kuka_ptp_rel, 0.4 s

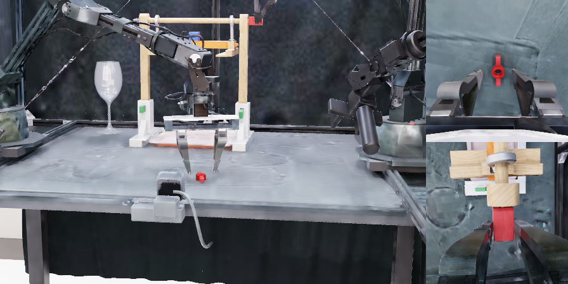R joints -38 -4 -11 10 86 -34, 212 -129 325, 5 34 -94, 100 -4 4, 19. L joints -16 43 -23 0 69 -122, -162 -40 25, 0 -1 -100, -25 97 -1, 44. Camera -1398 -212 321, 97 12 -19, 12 -99 1

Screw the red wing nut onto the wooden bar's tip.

R: GRIP(0.0)
L: PTP_REL {A1 0.01, A2 -0.04, A3 0.32, A4 0.00, A5 -0.19, A6 0.01}
L: GRIP(45.3)
